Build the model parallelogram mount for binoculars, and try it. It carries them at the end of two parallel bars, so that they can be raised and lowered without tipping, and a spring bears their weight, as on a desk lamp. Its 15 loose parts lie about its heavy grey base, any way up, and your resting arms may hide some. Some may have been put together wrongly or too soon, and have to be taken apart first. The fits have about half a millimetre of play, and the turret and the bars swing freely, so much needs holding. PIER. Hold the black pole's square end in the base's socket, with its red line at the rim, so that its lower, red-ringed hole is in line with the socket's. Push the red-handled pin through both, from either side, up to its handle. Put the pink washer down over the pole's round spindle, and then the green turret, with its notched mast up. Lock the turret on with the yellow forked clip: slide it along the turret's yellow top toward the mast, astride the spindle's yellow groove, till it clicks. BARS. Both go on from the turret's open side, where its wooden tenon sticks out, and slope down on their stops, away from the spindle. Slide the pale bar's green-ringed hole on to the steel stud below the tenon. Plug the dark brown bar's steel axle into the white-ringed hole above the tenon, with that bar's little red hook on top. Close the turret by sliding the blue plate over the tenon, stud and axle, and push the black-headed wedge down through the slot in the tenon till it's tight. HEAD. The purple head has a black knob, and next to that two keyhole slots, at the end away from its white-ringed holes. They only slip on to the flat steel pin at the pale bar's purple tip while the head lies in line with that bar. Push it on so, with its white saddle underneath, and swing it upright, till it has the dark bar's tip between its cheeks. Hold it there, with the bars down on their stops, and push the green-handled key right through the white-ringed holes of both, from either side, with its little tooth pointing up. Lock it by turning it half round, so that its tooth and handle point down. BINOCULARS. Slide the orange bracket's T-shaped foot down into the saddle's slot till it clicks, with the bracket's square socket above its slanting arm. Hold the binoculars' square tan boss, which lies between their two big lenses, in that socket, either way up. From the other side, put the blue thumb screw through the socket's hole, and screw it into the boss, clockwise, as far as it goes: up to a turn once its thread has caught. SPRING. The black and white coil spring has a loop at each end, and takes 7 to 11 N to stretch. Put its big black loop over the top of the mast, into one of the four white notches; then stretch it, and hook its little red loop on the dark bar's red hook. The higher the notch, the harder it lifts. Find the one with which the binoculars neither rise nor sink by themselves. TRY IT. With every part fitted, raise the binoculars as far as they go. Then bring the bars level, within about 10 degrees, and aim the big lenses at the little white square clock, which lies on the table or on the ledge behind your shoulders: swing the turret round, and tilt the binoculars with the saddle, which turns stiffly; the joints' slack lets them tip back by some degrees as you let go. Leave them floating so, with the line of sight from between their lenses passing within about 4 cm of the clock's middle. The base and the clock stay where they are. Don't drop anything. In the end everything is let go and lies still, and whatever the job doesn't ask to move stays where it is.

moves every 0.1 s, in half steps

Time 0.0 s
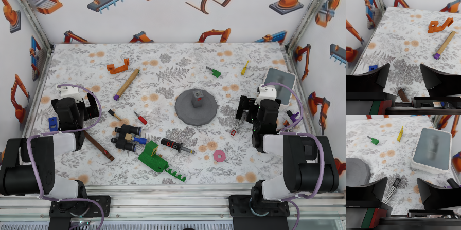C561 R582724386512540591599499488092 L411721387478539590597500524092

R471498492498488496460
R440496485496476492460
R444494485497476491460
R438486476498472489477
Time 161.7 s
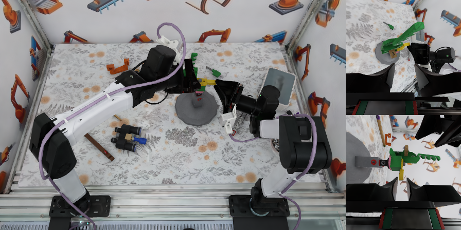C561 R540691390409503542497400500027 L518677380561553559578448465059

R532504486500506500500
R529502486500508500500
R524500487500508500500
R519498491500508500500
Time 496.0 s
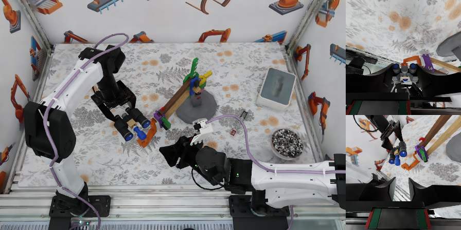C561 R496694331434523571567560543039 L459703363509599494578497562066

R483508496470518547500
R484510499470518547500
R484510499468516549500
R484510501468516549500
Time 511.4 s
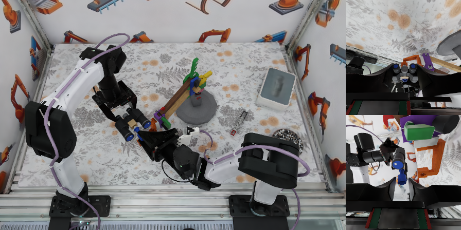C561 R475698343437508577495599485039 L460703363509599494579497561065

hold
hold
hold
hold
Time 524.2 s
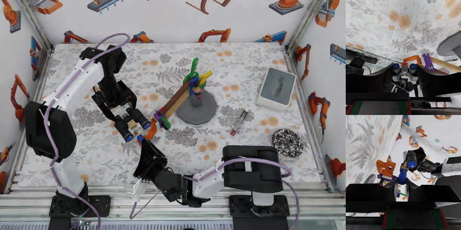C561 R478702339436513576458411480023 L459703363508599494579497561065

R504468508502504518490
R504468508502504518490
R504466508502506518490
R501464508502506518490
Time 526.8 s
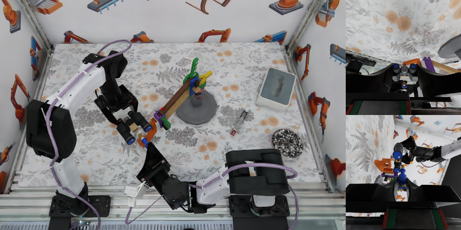C561 R483698334438504578484402492023 L460709363510599494579496562065

R518560488491500503490 L502522501500498497490
R517568490491500499490 L503522500
R516570491492500497490 L503522500
R516572491496500492490 L506524499500498497490
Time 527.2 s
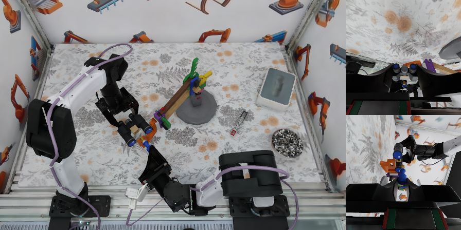C561 R483703333438504579489401496023 L461713362511599493579496562065

R515572493496500488490 L506522499
R515566493499498484490 L506516499
R515552496500498486490 L507516497500496497490
R515544496499498487490 L508518496
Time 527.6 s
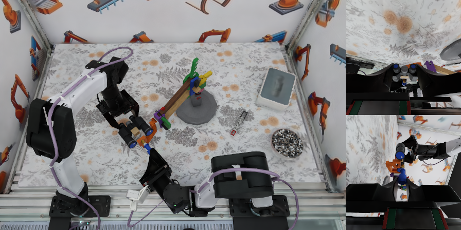C561 R484706332438505579488401497023 L461716362511599493578495562065

R512540496499498487490 L508516496497496498490
R512540496500498486490 L506512495
R512540496500498486490 L506512492496498499490
R512540496500498486490 L506514485
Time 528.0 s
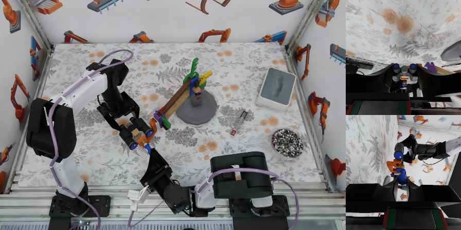C561 R484708332438506579487401497023 L461717361512599492578496563065

R511534495501498488490 L506512485
R505520496500498493490 L505510489
R501508498 L506504495
L507500497
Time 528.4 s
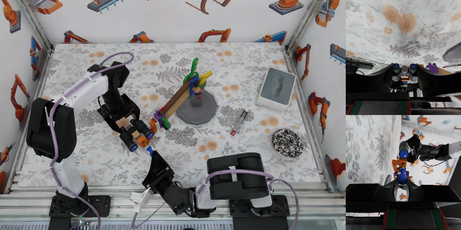C561 R486711332438509578483402497023 L461719360512599491578497563065

L505500496
L505500496
L502500497
hold
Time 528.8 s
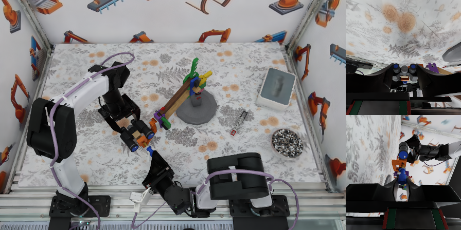C561 R486711332438508578483402497023 L462719359512599491577497563065

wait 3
R497500500 L505498496500502500490
R497500500500498500490 L510496492
R494500501 L511496491
R494500501 L506496495
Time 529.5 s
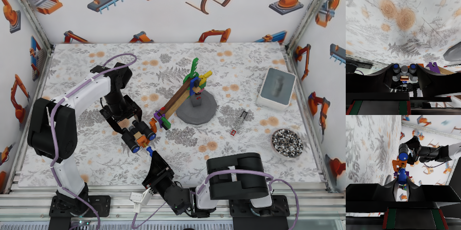C561 R485712332438509578483402497023 L464719358512599490578497562065

R493500503500496500490 L501496498
R495500504 L498494499
R497498505 L498494499
R500498507 L498494499
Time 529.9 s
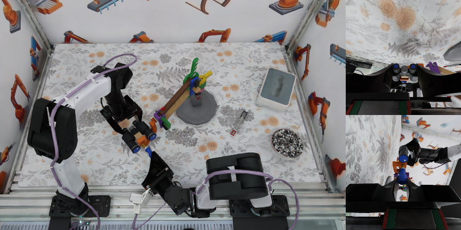C561 R484712331436509576483402497023 L464719358512599490578497563065

R501498508 L498496499
R501498508
R501498508
R503498507
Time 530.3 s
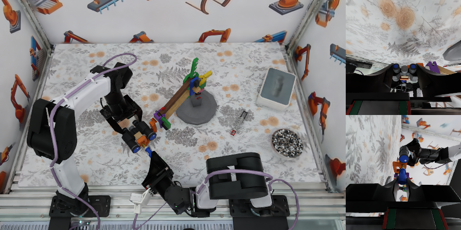C561 R484712332436509576483402497023 L464718358512599491578496563065

R501498506
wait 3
R499500502
R499504502500500497490 L498500496
R498502503 L499500494
R498500503 L502498494
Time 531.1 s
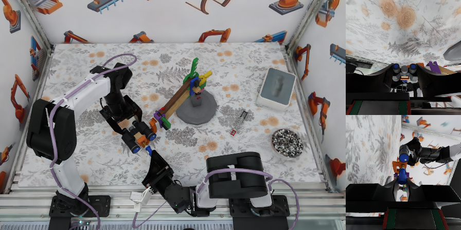C561 R485712333436509577483401497023 L464718358512599490578497563065

L503498495
L505500493
L505500493
L503500495
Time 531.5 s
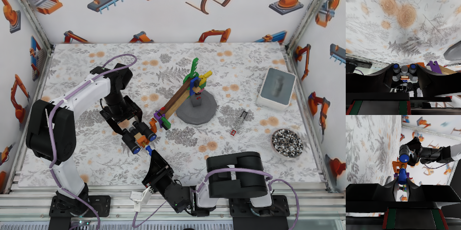C561 R485712333436509577483401497023 L464718357512599490578497563065

L504500498
hold
hold
R498496499
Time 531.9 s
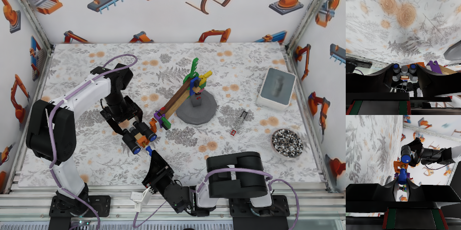C561 R485713333437510577481402497023 L464718357512599490578497563065

R498494499
R498492499
R498492499
R498492499
R497492500
R497492500
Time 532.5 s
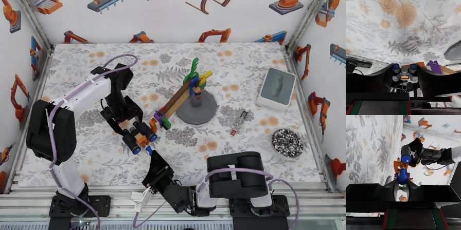C561 R485713333437511577481402497023 L464718357512599490578497563065

R498494499
R498496499
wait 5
R500498500
R499498502
R499500502498500499490
hold
hold
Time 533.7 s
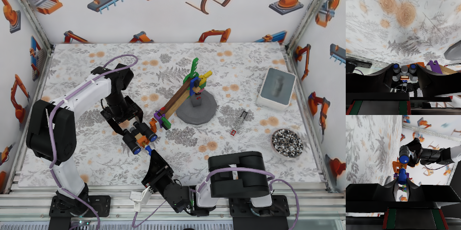C561 R484711333436510577482402497023 L465718357512599490578497563065

R502502501
R502504501
hold
hold
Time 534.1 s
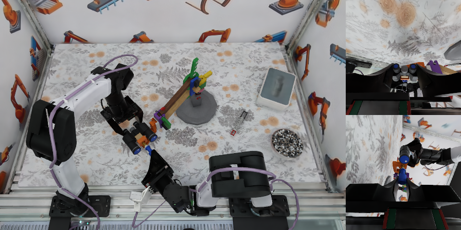C561 R484712333437511577480402498023 L465718357512599490578497563065

R500502503498500499490
hold
hold
hold
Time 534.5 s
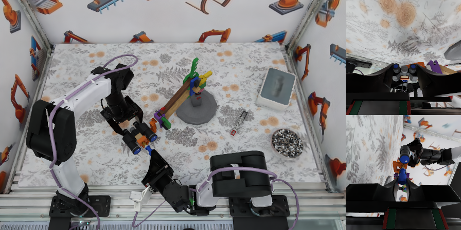C561 R484712333437511576480402498023 L465718357512599490578497563065

hold
R500500500501498498490
R499498502
R500498503
hold
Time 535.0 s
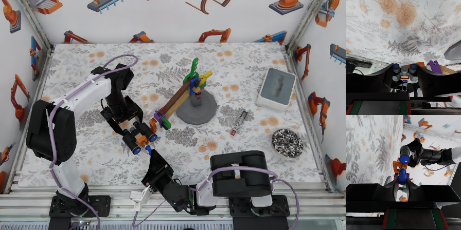C561 R484712333436512576480402498023 L465718357512599490578497563065

hold
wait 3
R499498502
R494496505502500501490
R491498509
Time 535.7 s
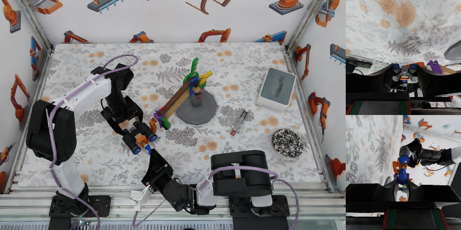C561 R484712334436512576480402498023 L464718357512599490578497563065

R489500512502502501490
R485500514
R482502515
R484506513
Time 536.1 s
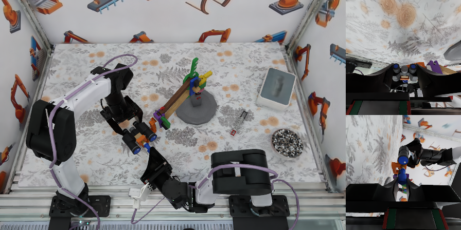C561 R483711335436511576481402499023 L464718357512599491578497563065

R483506510
R482506512
R484506513
R486506512
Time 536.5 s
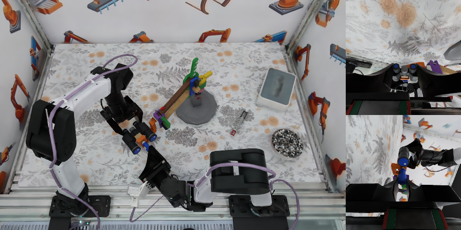C561 R482711337436512576481402499023 L464718357512599490578497563065

R490504508
R491504503
R491504503
R491504503
R491504503
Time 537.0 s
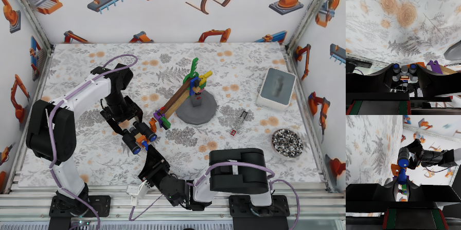C561 R481712337436512576481402499023 L464718357512599490578497563065

R494504501
R497502500
hold
hold
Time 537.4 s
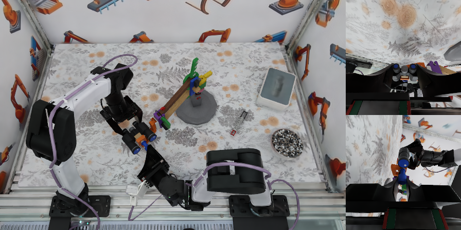C561 R481712337436511576481402498023 L464718357511599491578497563065

hold
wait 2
R497500500
R496500502
R498504503492502511490
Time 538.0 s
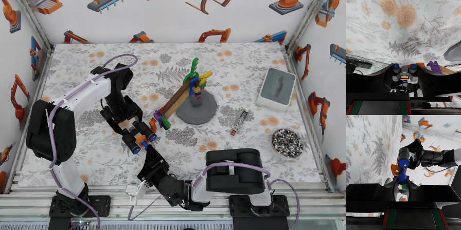C561 R481712338437511577481402498023 L464718357511599491578497563065

R499506502482504522490
R500506500478504528490 L502498497
R500504500475502529490 L502498497
R500506497472502534490 L503498495
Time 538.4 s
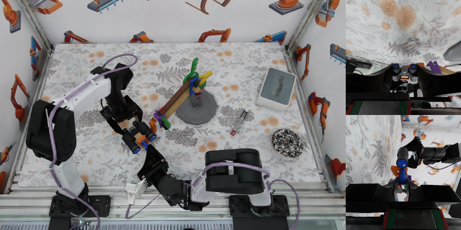C561 R481712338437510577491401505023 L464718358511599492578497563065

R500506497468502536490 L503498495
R500506497464502541490 L503498495
R501504496461502541490 L503498495
R501504496461502541490 L503498495
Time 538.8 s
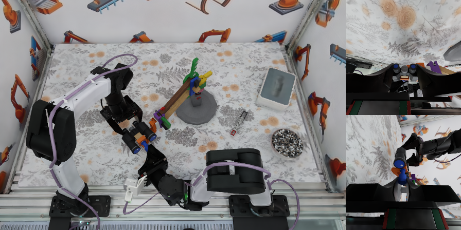C561 R481713338438508578511402519023 L464718358511599491578497563065

R501502496461502541490 L503498495
R500502497461500541490 L502498497
R500502497461500541490 L502498497
R500502497461500541490
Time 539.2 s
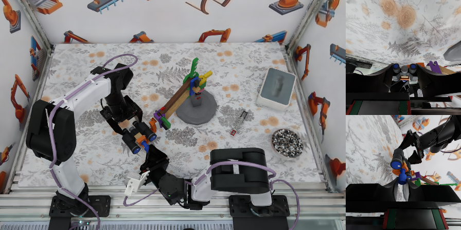C561 R481713338438507578531411533023 L464718358511599491578497563065

R500502497461500541490
R500500497461500541490 L502500497
R500500497460500543490 L502500497
R500500497462498544490 L502500497
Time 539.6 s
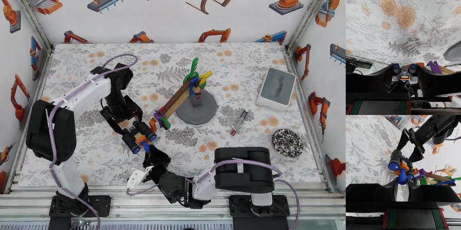C561 R480713338439507579549425544023 L464718358511599491578497563065

R500500497462498544490 L502500497
R501498496462498544490 L502500497
R501498496461498546490 L503500495
R501498496461496546490 L503500495
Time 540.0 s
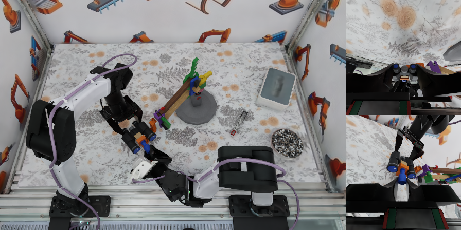C561 R480713338440507580564444553023 L464718358511599491577497563065

R501498496461496546490 L503500495
R501496496461496546490 L503500495
R501496496462496547490 L503500495
R501496496462496547490 L503500495
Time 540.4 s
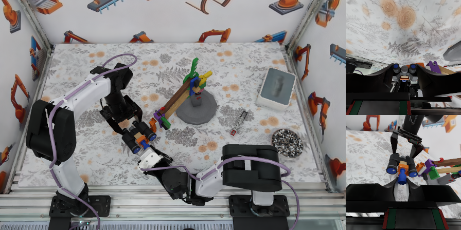C561 R480713338441507580574467558023 L464718358511599491577497563065

R501494496462498547490 L503500495
R501494496461498549490 L503500495
R501494496461498549490 L503500495
R501494496461496549490 L503500495
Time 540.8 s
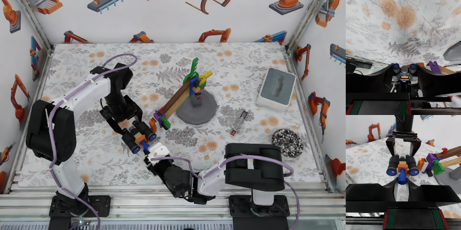C561 R480713338441507580580491559023 L464718358511599492578497563065

R502492497461498549490 L503500495
R502492497461498549490 L503500495
R502492497461498549490 L503500495
R502490497463498550490 L503500495
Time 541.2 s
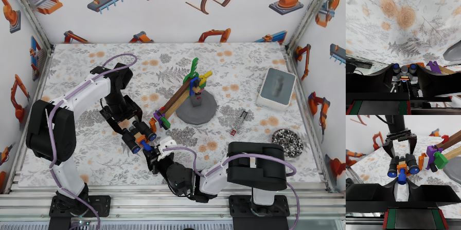C561 R480713338441508581580517557023 L464718358511599492578497563065

R502490497463498550490 L503500495
R502490497463498550490 L502500494
R505488496462498551490 L503500495
R505488496462500551490 L503500495
